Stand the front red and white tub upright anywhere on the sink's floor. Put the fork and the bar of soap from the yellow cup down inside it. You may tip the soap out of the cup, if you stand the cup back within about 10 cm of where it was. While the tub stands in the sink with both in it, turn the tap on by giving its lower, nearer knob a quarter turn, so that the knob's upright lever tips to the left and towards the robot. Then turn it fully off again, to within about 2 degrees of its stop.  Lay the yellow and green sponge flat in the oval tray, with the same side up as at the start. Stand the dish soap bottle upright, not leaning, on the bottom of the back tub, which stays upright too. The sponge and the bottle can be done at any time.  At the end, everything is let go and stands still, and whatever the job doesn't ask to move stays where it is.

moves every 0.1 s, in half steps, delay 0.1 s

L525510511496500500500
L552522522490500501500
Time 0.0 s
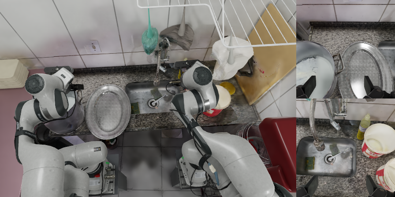C561 R538705388496587550599498510089e576658241 L389704381495587550600501507089e423657232

L577532532486502501500
L569528531488500499500
L571530536488500499500
L572528542488500497500
L584528547486500497500
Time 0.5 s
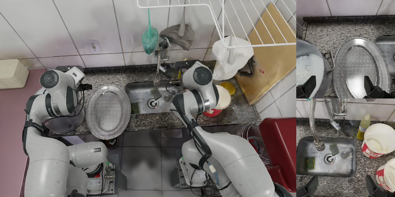C561 R538705388496587550599498510089e576658241 L400710384494590543600504506089e422653236

L568518541488500497500
L572522544488498497500
L574526546486498497500
L585532549486498497500
L570524544488500497500
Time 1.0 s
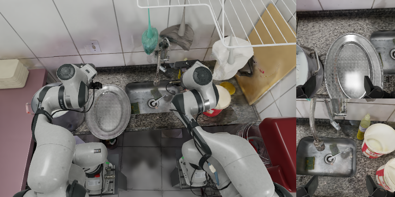C561 R538705388496587550599498510089e576658241 L412716388494593536600505505089e421646245

L572528544488500497500
L576532544486498497500
L586540547484498496500
L572530542488498497500
L574534544488500497500
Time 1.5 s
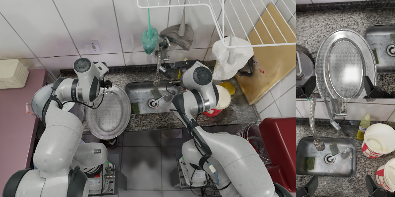C561 R538705388496587550599498510089e576658241 L424724393493596528600506504089e421639256

L576540544486498495500
L584546545485498494500
L570536540488498495500
L572540542488498495500
L574546542486498495500
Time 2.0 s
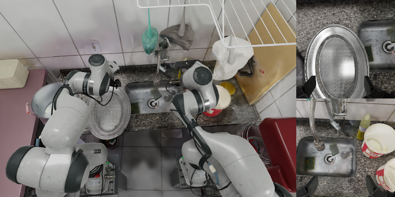C561 R538705388496587550599498510089e576658241 L434731398494598521600505503089e421634270

L580552543484498496500
L564542539488498497500
L562546541488498499500
L560552543488498499500
L566560545486498499500
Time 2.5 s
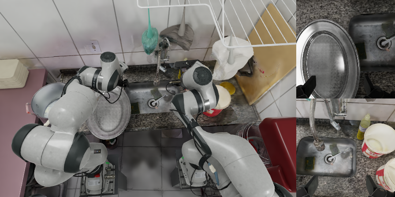C561 R538705388496587550599498510089e576658241 L445741401496599512600504503089e421631285

L552546540490498499500
L552552542488498499500
L554558542488496499500
L560566545488496499500
L550552539490498499500
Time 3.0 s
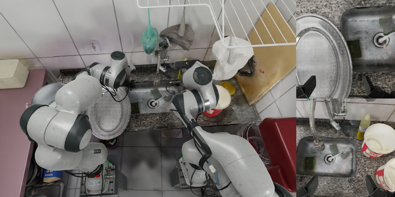C561 R538705388496587550599498510089e576658241 L454751404495600504600504503089e420631301

L550558539488498497500
L550564539488496497500
L556572538488496497500
L549558533490496497500
L551564532490498497500
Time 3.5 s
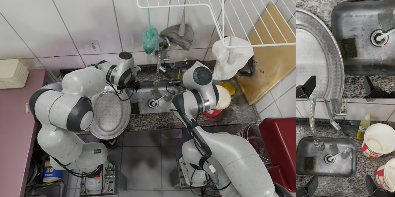C561 R538705388496587550599498510089e576658241 L461763408496600496600504503089e419635318

L551570532490498497500
L555578532488498499500
L547562529492498497500
L545570529490496497500
L539576530490496499500
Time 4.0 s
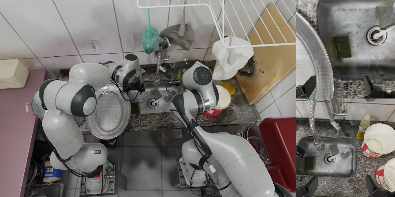C561 R538705388496587550599498510089e576658241 L468775409498599489600502503089e419641332

L539586532490496499500
L533566528492496499500
L533572528492496499500
L533576528492496499500
L529568527494496499500
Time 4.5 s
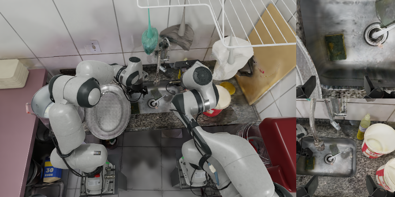C561 R538705388496587550599498510089e576658241 L473788411499598482600502505089e420650344

L528574525494496499500
L526578525494496499500
L524582525494496499500
L524584523494496499500
L522580522
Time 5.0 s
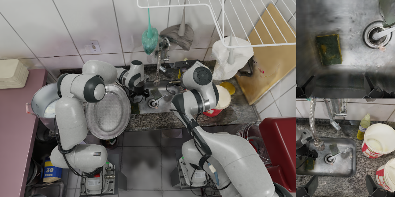C561 R538705388496587550599498510089e576658241 L476802411501597476600501507089e421659354

L520572522496496500500
L518560522
L514538522
L512530521
L510526521502500500500
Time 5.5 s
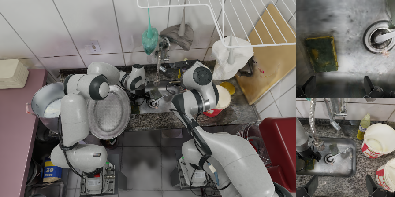C561 R538705388496587550599498510089e576658241 L477812411502596472600500508089e423667360

L510524519
L508526519502500500500
L508526519
L508526519502500502500
L508526517
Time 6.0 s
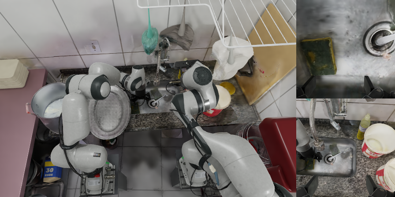C561 R538705388496587550599498510089e576658241 L478816411503596471600500509089e423670361

L508520517
L506514517
L506508519
L504504519
L504504515
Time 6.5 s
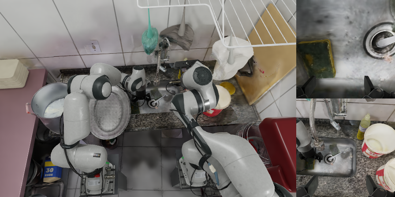C561 R538705388496587550599498510089e576658241 L478818412502596471600500508089e424672362

L505502509
L504502504
hold
hold
hold
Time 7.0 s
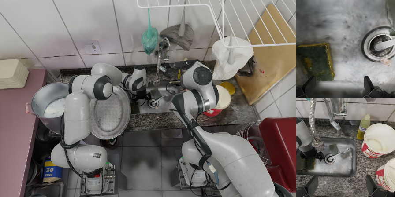C561 R538705388496587550599498510089e576658241 L479818414502596473600501509089e425673363

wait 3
R501514526506508497500 L495524491498498498500
R504526555515514494500 L490550485
R504526555515514494500 L490550485
R513536568515518490500 L490558483
R516538578519520490500 L492560483
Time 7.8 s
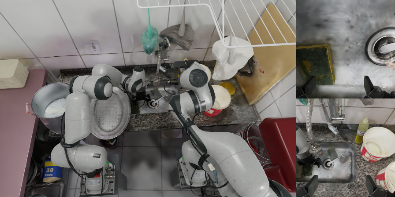C561 R538708394500584555600497505089e571654244 L477825412503596472599500510089e425676364

R513528564515518492500 L495542487
R515534570515518492500 L499536492
R516534576517518492500 L500532496
R513524564515514492500 L502522500
R517532570515516492491 L502514502
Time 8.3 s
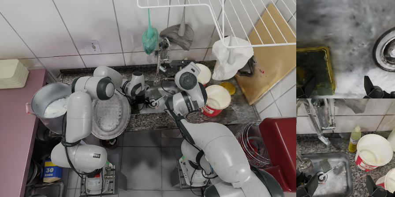C561 R540714406510577562599492494089e560647252 L477832410503596472599500510089e425680366

R518534578517516494491 L502506504
R513524564515512496493 L502502504
R515528566515512496500 L513500507
R515528570514512497500 L525502511
R514526576516512498492 L537502512
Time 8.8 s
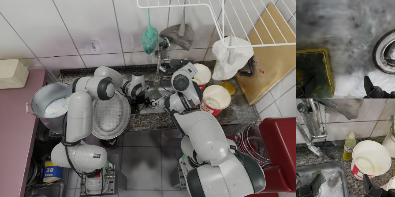C561 R543720417518571568598490485080e546642264 L478833411503596472600500510089e426682366

R516526578514512497492 L543502513
R514526576512510499490 L545502511
R514522574512510499500 L545502511
R513520572512508501493 L543502511
R513518570512508501500 L539502508496498502500
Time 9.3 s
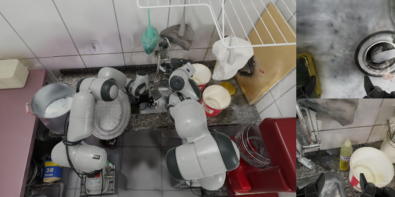C561 R546727428523565572597491477068e531640279 L486833414503597474600499508089e430684367

R515518568512506501493 L526500505494496501500
R515518568512506501500 L514500499494496501500
R517520568512504501500 L498476500492496501500
R519520568512504501500 L490452501492496499500
R519520568512504501500 L466444515489492493500
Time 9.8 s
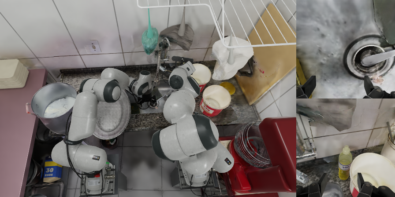C561 R550732439525561575596494473060e521642294 L489833416503597474600499509089e431686367

R519518564510504501500 L445440522485490488500
R514510554510504501500 L440446520485490486500
R515506552510504501500 L445442504485494490500
R515504550510504501500 L461440488486498495500
R515504548510504501500 L477436473488500499500
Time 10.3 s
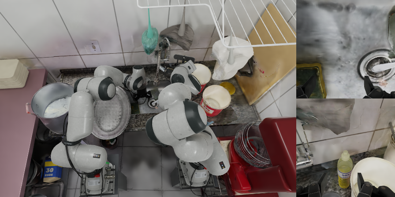C561 R553736447525559577596497471060e517645307 L479827423508596471599497516089e426684367

R516502542510504499500 L489438469490502499500
R514500538510502499500 L492442463490504499500
R513500534508502499500 L490448459490502501500
R513498532508502497500 L490452457492502501500
R513498532508504497500 L490454459492502501500
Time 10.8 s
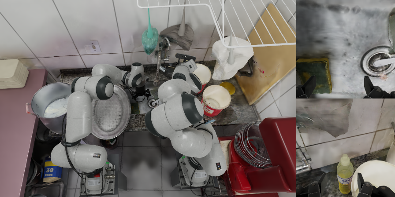C561 R555739451524558578596500471060e516647315 L478821422506595470599499515089e424680366

R511498531508504497500 L490456459492502503500
R511498531508502497500 L490456459492500503500
R511496529508502497500 L492458461492500503500
R510494523508502497500 L494464463494500503500
R508492519506502497500 L493468467494498501500
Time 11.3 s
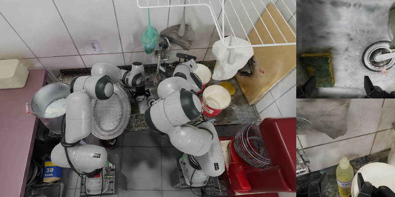C561 R556740454524557578595501470060e515648318 L478818421504595469599500514089e424677365

R504492517506502497500 L493472467494498501500
R503492514506502497500 L493474469494498501500
R503492514506502497500 L493476471494498501500
R503494512504502496500 L493476471494498501500
R503496508 L495476475
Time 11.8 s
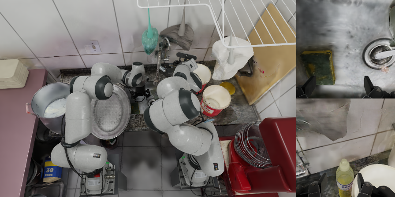C561 R556739456525556579595501470060e514649319 L477817419503595468599501514089e425676364

R503496506 L496482483
R502498502 L497488492
L498496496
hold
L500506502
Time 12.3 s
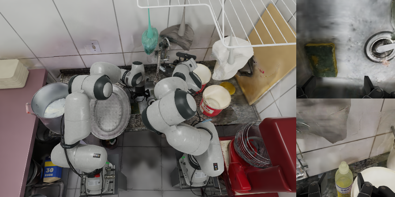C561 R557739456526554580595500469060e512651320 L477814416503594467599502514089e424673363

L502506504
L502506504
L504506504
L504506504
L506506505
L506506505
L506506505
L499518510504508498500
L490532517508514497500
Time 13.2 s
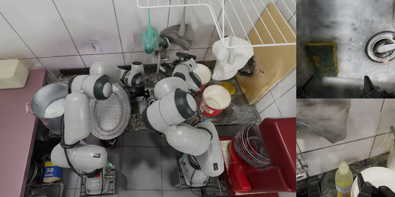C561 R557739456526555580595500469060e512651320 L476815416503594467599502514089e424674363

L483544526512522497500
L477554530516526498500
L473564531516528498500
L473570531516528500500
L479576524512522499500
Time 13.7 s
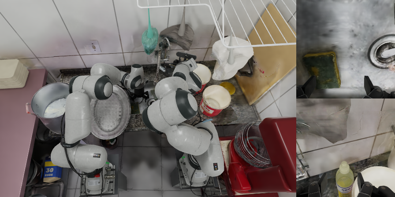C561 R556739456526555580595501469060e513651320 L474823419501596472600500504089e424677365

L488580521510516501500
L494572519508512501500
L498562520508510503500
L500542522508510503500
L500524522508508503500
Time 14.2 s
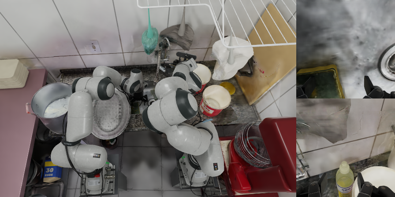C561 R556739456526555580595501469060e513651320 L472834418501596473600499501090e424684367

L498516520508508503500
L498516520508508503500
L510516517508508503500
L521516512506508503500
L535516510506508503500
L544516505506508503500
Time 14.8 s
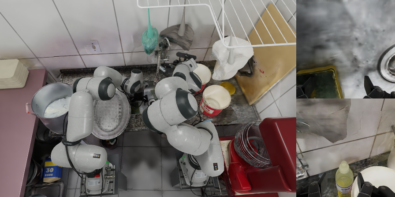C561 R556739456526555580595500469060e513651320 L474834419501596474600499500090e426684368

L548518499506506503500
L551516497506504503500
L549516495
L547518495
L534516500
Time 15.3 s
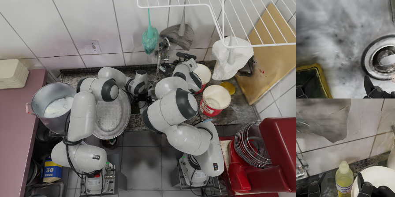C561 R556739456526555580595500469060e513651320 L482834417500597475600499497090e430685367

L522516504
L511496507
L507476507502498500500
L506450499492492499500
L505424490484486498500
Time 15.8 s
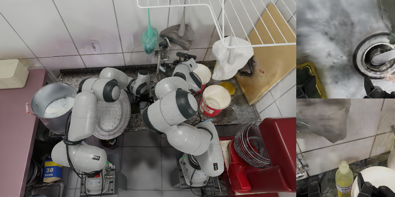C561 R557739456526555580595500469060e513651320 L485833416501597474600499498090e431684366

L486408476480484500500
L469402471480484502500
L453412465483486506500
L446422458485490508500
L458444461491494507500
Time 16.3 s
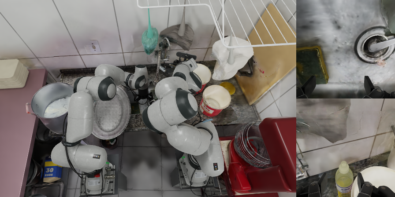C561 R557739456526555580595500469060e513651320 L481820414504593463600499509090e427679365

L473462469495496506500
L485476474
L490482479
L492486483
L491484487
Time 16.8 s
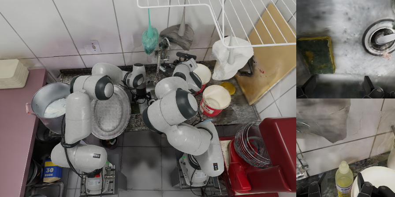C561 R557739456526555580595500469060e513651320 L479817411504592461599500510090e425675363

L491484491
L492488495
L494492497
L496498500
L496502500
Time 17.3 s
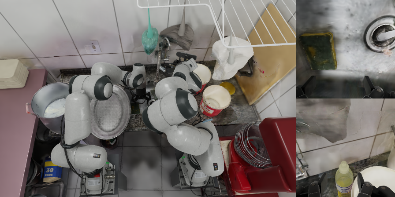C561 R557739456526555580595500469060e513651320 L478814410503592462599501510090e425673362

L498506502
L498506502
L500504504
L502504504
L504504502
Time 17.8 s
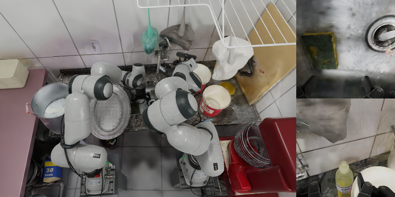C561 R556739456526555580595500469060e513651320 L478815409502592461599502511090e426674363

L504504502
L504504502
L504504502
L510528499496506500500
L517552496494510501500
L515578488486516503500
L514598485479522504500
L509586495484520502500
L482568496479524504500
L460544496477526508500
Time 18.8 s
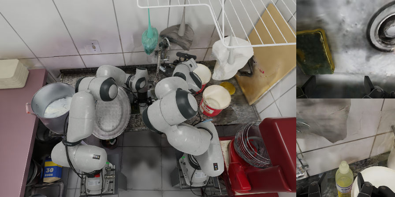C561 R556739456526555580595500469060e513651320 L479827403498587452600504503090e429683366

L460524502481522506500
L459514506485520506500
L461508506489518505500
L462506502489518505500
L464506502492516503500
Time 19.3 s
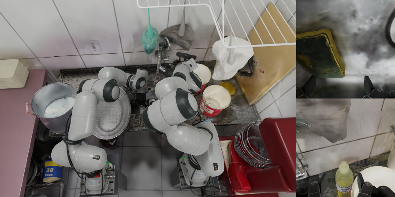C561 R556739456526555580595500469060e513651320 L472828401490581443600508493090e430690368

L473508505494514503500
L475510507496512502500
L477512508498510502500
L475512507498510502500
L473512505498510502500
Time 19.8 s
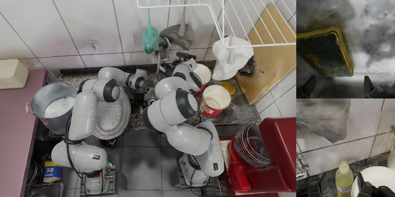C561 R556739456526555580595500469060e513651320 L468828400487579441599509490090e430691369

L473512505498510502500
L479512506498510500500
L485510506498508500500
L489508507498508500500
L491508507498508500500
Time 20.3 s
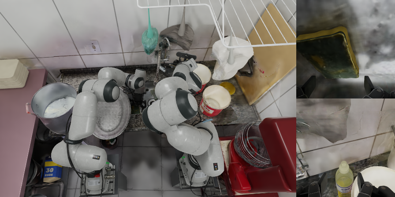C561 R556739456526555580595500469060e513651320 L466829400486579440599509489090e429691369

L491508509500508500500
L491508509500508500500
L495508508
L497506506
L500504504
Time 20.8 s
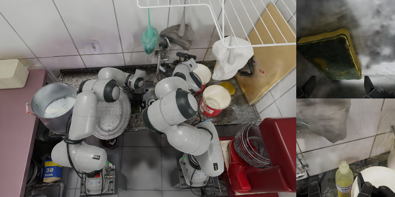C561 R556739456526555580595500469060e513651320 L465830401484579440599509486090e429692369

hold
hold
L504498498
L504498498
L502498498
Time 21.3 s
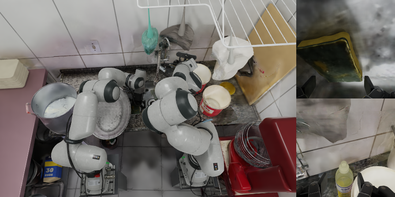C561 R557739456526555579595500469060e513651320 L465830401484579440599509485090e430693369

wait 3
L498508500
L496518500500496500500
L496526500
L498534502
L498530504
L499522506
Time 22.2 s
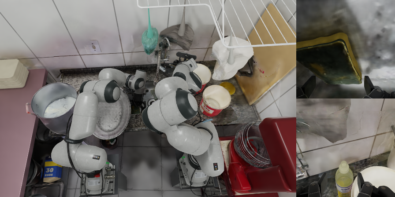C561 R557739456526555579595500469060e513651320 L465833400484578439599509486090e430694370

L507516511504496498500
L516512516506494499500
L528510523513486495500
L539512526517478494500
L547512527521472492500
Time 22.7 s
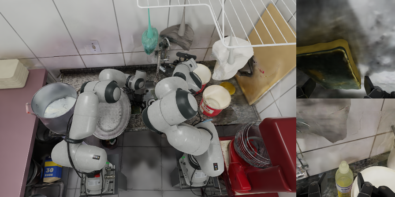C561 R557739456526555579595500469060e513651320 L467834403487580442599508488090e430696370

L546508521519470492500
L541504512517470492500
L528502505513476495500
L520502502513478495500
L518502502515478496500
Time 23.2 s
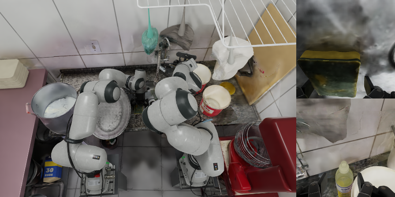C561 R557739456526555579595500469060e513651320 L473836407495585447600505499090e430695370

L520502502515476496500
L520502502515476496500
L516500500513478495500
L514500499512480497500
L509500495510482497500
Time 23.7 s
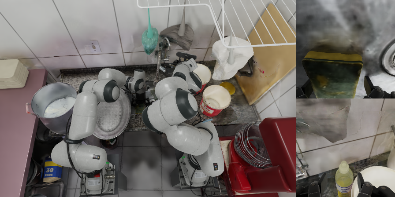C561 R557739456526555579595500469060e513651320 L476836409500588453600503506090e429693369

L505498492508484499500
L503498492504486498500
L501498492504488498500
L501498492504488498500
L499498492502492498500
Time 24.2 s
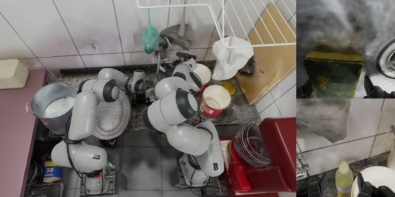C561 R557739456526555579595500469060e513651320 L477836410503589455599502511090e429691369

L497498490
L497496492
L499496494
L500496498
hold
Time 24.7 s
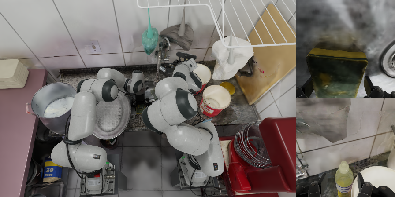C561 R557739456526555579595500469060e513651321 L477836408504590456599502513090e428690369

L502498502
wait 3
R507516525 L498498504502506500500
R515532548502500500500 L495494506504510498500
R515534550 L495494506504510498500
R520536562 L491494505504514498500
R517536570506500501500 L489496505506516499500
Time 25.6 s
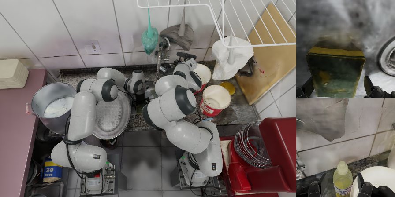C561 R559743460527556578595499468060e513653327 L477835409504590456599501512090e428689369

R513536572506498501500 L487498505506518499500
R511532572506498501500 L487498505508518499500
R504520555506496501500 L487500505506516499500
R496508540508496501500 L490500503504512500500
R491498527508494503500 L490502503504510500500
